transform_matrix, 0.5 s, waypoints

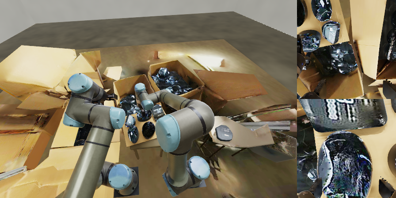R 480 76 448, 0 0 -100, -99 -13 0, 88. L 377 281 763, 49 -1 -87, 1 100 0, 87. Camera -123 53 1306, 66 -4 -75, -9 -100 -3
right matrix: 0.128 -0.992 0.004 0.480 -0.992 -0.128 0.003 0.076 -0.002 -0.004 -1.000 0.448; gripper: 0.088
left matrix: -0.874 0.007 0.485 0.377 0.006 1.000 -0.005 0.281 -0.485 -0.002 -0.874 0.763; gripper: 0.087

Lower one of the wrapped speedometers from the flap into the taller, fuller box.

right matrix: 0.129 -0.992 0.003 0.484 -0.992 -0.129 0.001 0.063 -0.001 -0.003 -1.000 0.432
